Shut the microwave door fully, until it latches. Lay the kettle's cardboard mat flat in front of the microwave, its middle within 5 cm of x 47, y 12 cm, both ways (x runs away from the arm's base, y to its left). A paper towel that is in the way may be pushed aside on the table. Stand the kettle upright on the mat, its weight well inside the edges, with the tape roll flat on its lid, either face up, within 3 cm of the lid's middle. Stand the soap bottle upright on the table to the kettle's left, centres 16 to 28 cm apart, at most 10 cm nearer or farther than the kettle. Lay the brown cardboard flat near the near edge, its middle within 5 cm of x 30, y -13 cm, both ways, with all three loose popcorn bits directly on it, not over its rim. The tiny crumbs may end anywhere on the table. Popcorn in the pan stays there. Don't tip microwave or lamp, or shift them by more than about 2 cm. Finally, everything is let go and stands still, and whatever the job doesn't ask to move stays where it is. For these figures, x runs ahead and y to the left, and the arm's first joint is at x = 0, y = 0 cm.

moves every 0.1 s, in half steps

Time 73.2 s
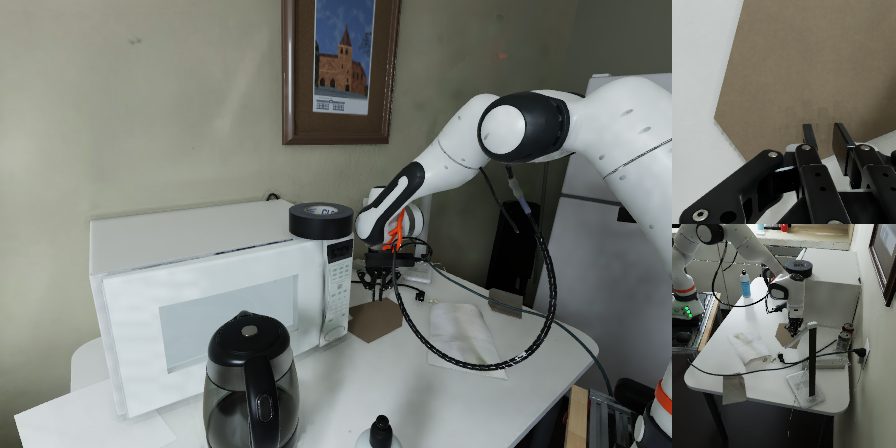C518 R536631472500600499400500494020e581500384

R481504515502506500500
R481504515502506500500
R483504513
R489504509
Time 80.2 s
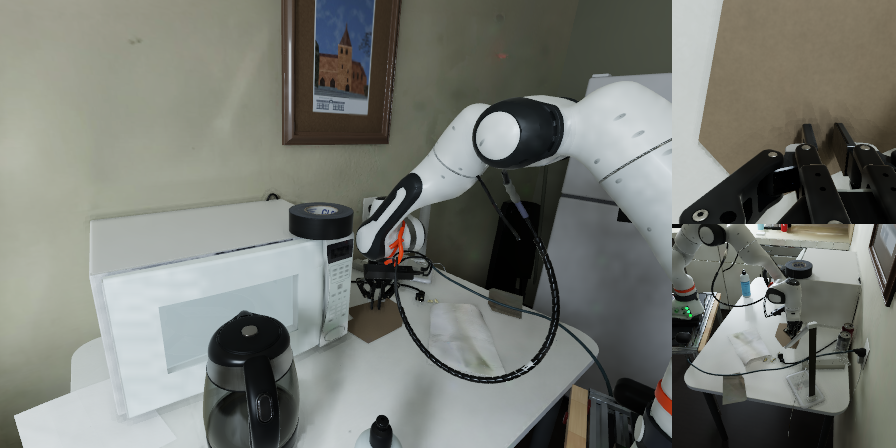C518 R535638471497600504400497498020e579502385

R538566444490498493500
R538568444490498493500
R538570442490498493500
R538570442490498493500
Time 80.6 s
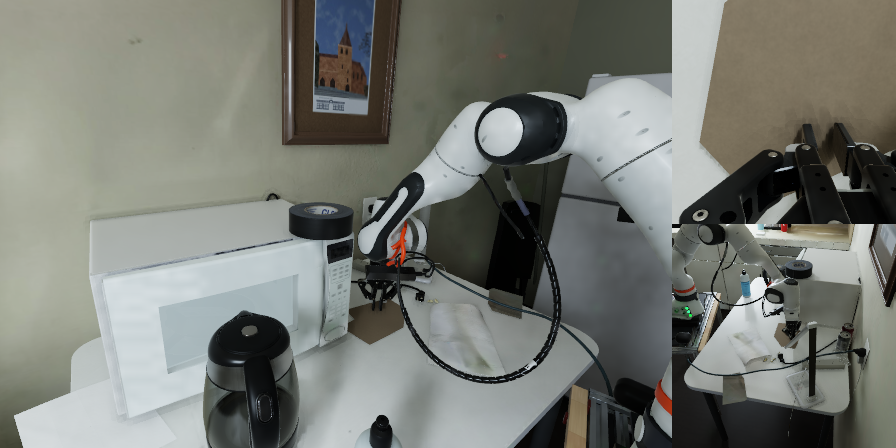C518 R536638470497600504400497498020e580501384

R540572442490500493500
R540568440490500493500
R540570440490500493500
R542574439490498493500
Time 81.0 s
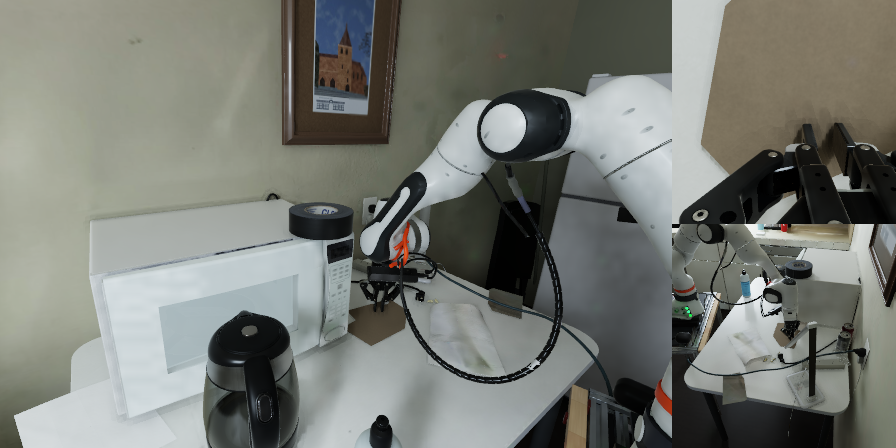C518 R537638468496600504400497499020e580499383

R542574439491498491500
R542574439491500491500
R542574439489500491500
R542574437489500491500
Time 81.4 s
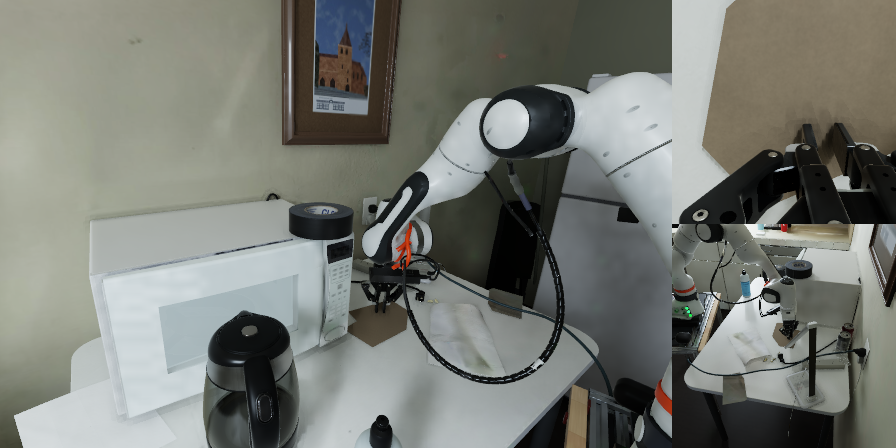C518 R538638466496600505400496499020e581498383

R544574437489500491500
R544574435489500491500
R544570435489500491500
R544568435489500491500
